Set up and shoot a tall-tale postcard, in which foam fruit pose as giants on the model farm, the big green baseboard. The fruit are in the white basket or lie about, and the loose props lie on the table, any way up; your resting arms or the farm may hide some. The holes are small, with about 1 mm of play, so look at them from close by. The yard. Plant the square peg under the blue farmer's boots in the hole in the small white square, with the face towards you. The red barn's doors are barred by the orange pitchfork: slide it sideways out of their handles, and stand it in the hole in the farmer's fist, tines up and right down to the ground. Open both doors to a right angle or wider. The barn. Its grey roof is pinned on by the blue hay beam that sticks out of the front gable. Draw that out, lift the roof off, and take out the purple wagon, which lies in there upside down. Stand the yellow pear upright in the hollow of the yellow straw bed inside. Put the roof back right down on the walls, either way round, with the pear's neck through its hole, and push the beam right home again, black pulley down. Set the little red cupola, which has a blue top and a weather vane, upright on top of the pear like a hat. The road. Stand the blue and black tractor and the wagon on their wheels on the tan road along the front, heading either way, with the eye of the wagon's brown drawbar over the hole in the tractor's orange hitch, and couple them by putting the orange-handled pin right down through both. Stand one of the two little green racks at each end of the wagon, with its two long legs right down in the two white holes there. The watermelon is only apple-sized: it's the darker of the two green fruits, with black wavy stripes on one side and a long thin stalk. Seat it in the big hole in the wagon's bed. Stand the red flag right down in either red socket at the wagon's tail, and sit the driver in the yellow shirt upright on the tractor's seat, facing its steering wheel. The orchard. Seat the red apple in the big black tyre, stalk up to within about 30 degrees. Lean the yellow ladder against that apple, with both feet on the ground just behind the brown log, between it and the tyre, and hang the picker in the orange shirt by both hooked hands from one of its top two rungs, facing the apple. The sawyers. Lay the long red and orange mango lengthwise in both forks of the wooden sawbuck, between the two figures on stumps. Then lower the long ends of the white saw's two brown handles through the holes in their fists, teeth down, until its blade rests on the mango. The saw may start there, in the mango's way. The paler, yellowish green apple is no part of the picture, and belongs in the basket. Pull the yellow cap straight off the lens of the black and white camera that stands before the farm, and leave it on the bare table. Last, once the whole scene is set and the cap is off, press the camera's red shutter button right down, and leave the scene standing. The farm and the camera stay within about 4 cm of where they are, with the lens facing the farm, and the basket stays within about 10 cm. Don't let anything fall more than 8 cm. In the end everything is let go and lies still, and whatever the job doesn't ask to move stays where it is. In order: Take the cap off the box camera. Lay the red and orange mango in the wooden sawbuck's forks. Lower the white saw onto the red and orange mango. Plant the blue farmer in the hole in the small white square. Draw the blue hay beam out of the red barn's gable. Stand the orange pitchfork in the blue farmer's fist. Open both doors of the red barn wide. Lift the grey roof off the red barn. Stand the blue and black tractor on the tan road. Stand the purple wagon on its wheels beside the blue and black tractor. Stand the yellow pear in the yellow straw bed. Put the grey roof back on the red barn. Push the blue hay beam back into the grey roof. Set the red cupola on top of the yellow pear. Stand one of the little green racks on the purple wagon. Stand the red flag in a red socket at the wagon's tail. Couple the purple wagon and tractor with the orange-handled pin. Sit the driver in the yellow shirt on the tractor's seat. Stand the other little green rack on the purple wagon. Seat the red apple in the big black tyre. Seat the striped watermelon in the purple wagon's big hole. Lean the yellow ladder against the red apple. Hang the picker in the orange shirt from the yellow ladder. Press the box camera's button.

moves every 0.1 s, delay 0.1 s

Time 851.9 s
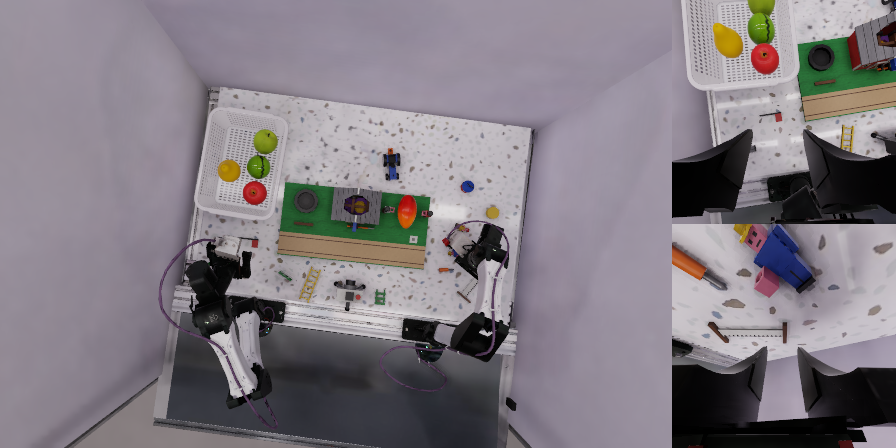C587 R625846226513598486564502576038 L432798243518565574597500476067

R502520503
R502519501
R502517502
R502514503
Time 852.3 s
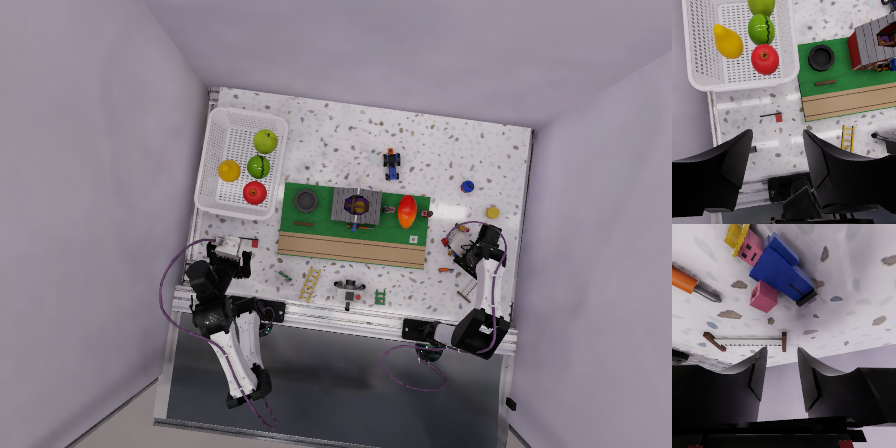C587 R625850226513598486564502576038 L432798243518565574597500476067

R502513502
R501512501
R501512500
R501512500
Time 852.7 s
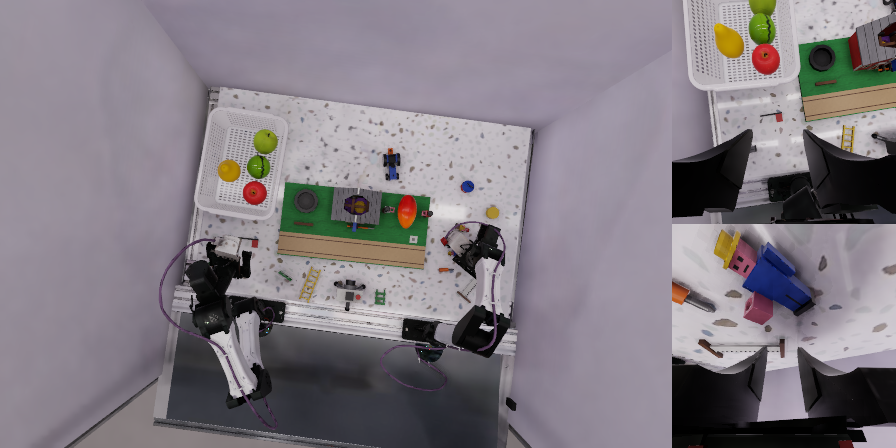C587 R625853227514598487564501576038 L432798243518565574597500476067

R501510500
R501508500
R501506500
R501506500
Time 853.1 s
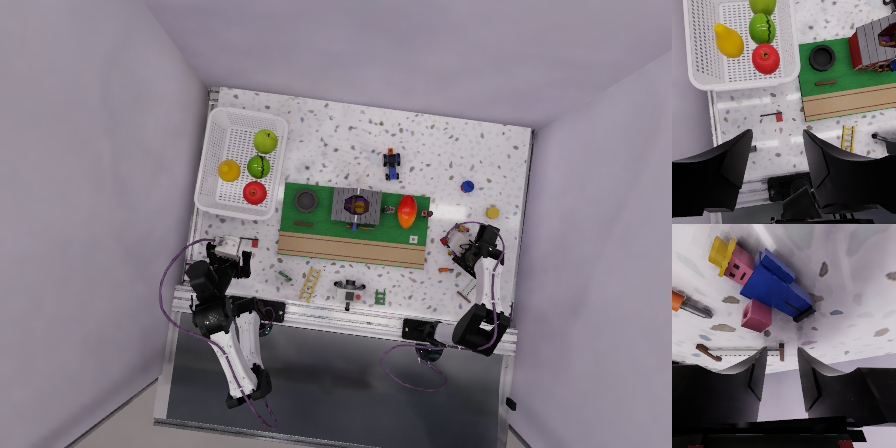C587 R625854227514598487564501576038 L432798243518565574597500476067

R501506499
R500505499
R500504499
R500502499
